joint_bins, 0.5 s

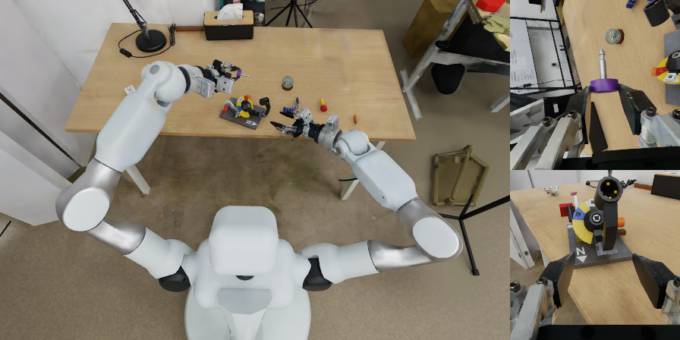R joints -70 -37 46 109 121 -4 -28, 524 -109 77, 57 78 -25, 80 -59 0, 59. L joints 79 60 -75 -78 -63 -2 47, 582 36 234, 67 -56 -49, -44 23 -87, 28. Camera -131 -18 877, 48 -1 -88, 0 -100 1

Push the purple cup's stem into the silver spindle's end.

128 128 128 128 128 128 128 153 118 118 131 109 190 87 109 41
